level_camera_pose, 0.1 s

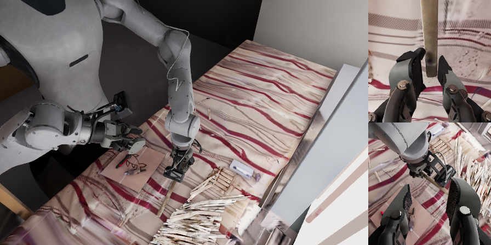R -125 544 437, 82 51 25, 27 3 -96, 45. L -8 819 510, -2 100 -7, -92 1 40, 15. Camera 859, 0 74 68, 100 0 0
R469636359582551525527503404045 L498705377498600493408501540015

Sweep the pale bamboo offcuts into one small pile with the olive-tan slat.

R469636359582551525527503404046 L501704385499600493412503547000
